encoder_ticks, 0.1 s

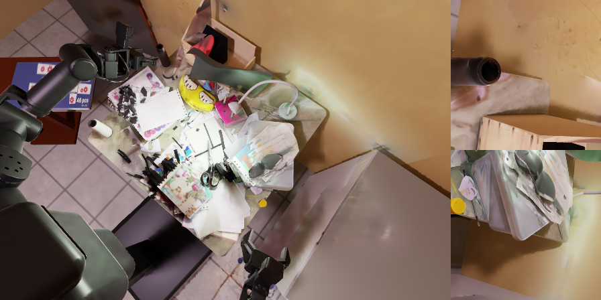R joints 21 -12 -26 -152 0 69 42, 366 -312 165, 79 26 -55, 31 -95 0, 107. L joints -12 56 -1 -92 70 46 23, 548 514 123, 75 17 -64, 24 -97 1, 77. Camera 323 -159 892, 19 19 -96, 70 -71 0
2291,1909,1750,316,2043,2836,2528,107,1906,2687,2040,998,2847,2570,2305,77

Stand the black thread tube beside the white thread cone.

2291,1909,1750,316,2043,2836,2528,107,1883,2691,2028,1009,2852,2585,2312,78
